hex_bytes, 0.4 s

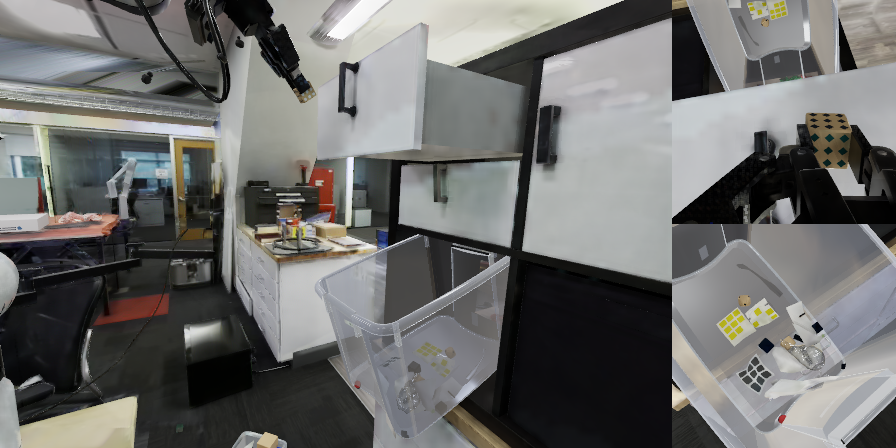R -70 -168 574, 56 77 31, -34 -13 93, 28. Camera 521, 0 15 99, 100 -2 0

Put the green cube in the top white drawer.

43B89E69D7C384F6FAFFF
